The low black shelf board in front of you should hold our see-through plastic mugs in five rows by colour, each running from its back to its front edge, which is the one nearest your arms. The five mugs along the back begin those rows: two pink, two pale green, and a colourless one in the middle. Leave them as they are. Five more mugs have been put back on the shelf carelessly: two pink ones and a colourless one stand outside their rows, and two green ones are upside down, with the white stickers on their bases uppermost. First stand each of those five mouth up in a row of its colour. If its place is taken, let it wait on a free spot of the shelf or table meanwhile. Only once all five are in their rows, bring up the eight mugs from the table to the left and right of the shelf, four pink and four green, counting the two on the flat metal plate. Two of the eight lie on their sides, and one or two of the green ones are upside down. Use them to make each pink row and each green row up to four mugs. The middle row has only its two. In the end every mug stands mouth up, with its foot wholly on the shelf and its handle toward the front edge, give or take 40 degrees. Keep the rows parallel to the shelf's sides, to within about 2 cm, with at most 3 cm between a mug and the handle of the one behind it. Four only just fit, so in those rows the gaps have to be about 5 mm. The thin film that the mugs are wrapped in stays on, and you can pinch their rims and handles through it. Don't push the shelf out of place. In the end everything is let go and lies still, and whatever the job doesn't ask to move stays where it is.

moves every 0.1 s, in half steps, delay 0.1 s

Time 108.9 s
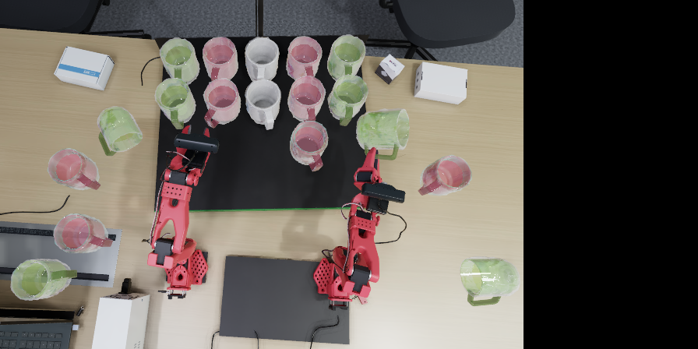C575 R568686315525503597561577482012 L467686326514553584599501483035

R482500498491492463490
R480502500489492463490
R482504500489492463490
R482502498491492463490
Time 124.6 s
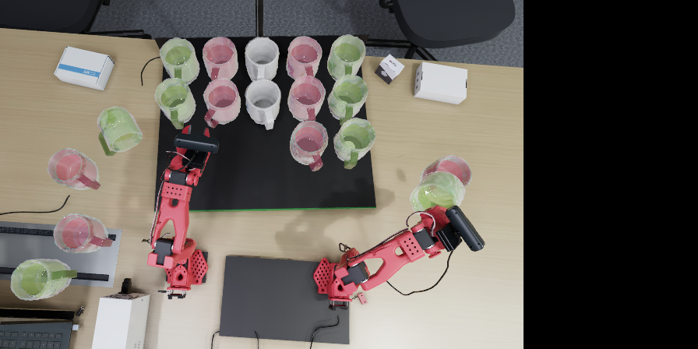C575 R606688276566565537456493590005 L467686326514553584599501483035

R442512527499488528497
R452510522498490522497
R455512516498492520497
R439518518494490527497
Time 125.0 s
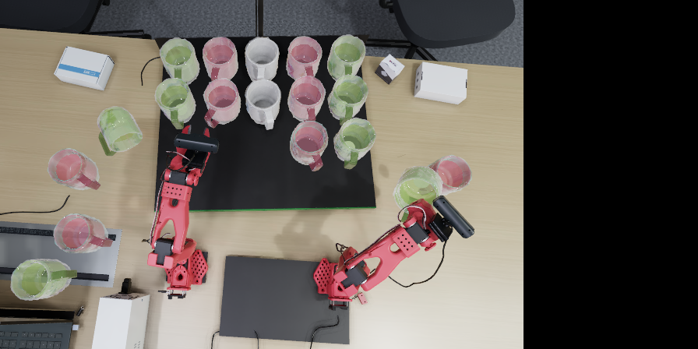C575 R597690280553575540452487587005 L467686326514553584599501483035

R451518514492490523497
R452518506490492521497
R436524506486490527497
R448520503488490521497
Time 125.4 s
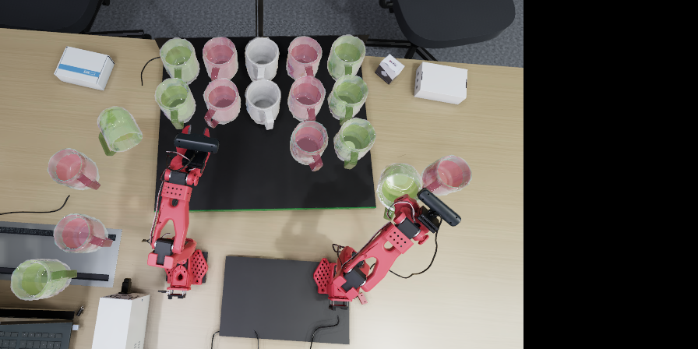C575 R586693283537584540449483584005 L467686326514553584599501483035

R451522496486492521497
R437526494480492526497
R451522494484492520497
R463524493480494518497
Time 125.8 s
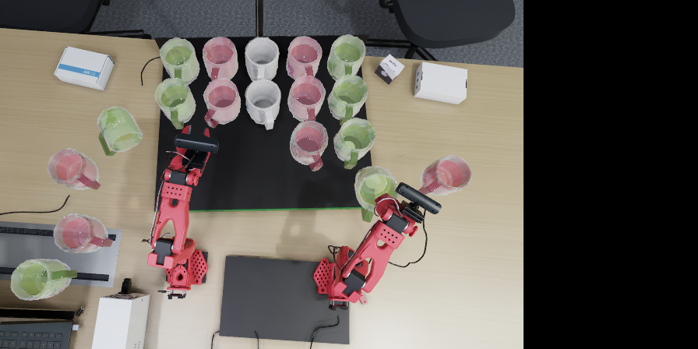C575 R575697282521592533446483583005 L467686326514553584599501483035

R457530492472494523497
R472538501464494523497
R495538509464498519497
R501524508477500512497
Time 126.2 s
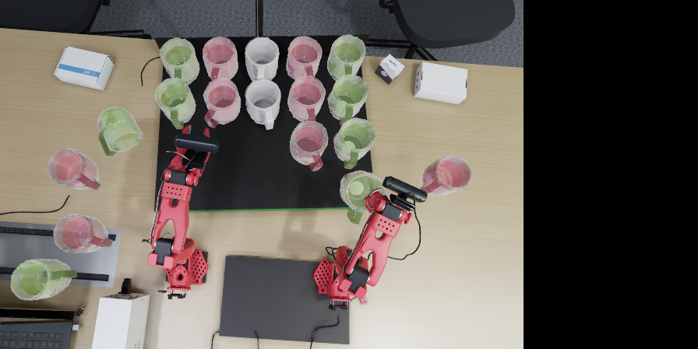C575 R569702282510598519445489583005 L467686326514553584599501483035

R503516510485500507497
R503518512483498508497
R503518510485500507497
R501514508488500505497
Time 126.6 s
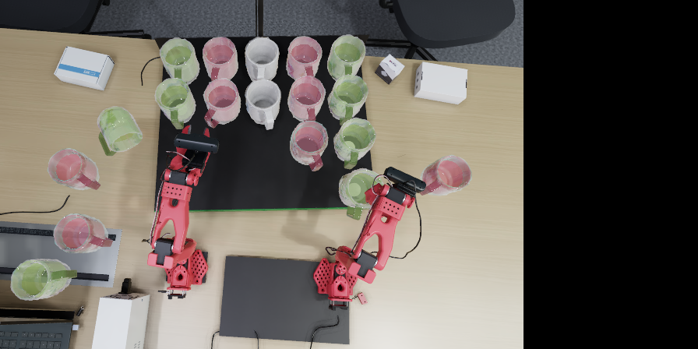C575 R570708284502600503446498584005 L467686326514553584599501483035

R501512508488500505497
R501512508488500505497
R501512506488500505497
R501512506490498505497
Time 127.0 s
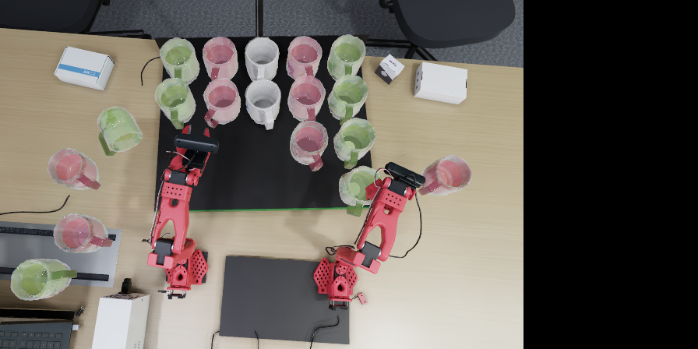C575 R571710286499600497446502584005 L467686326514553584599501483035

R498508502492498503497
R498504500
R498504498
R496502498
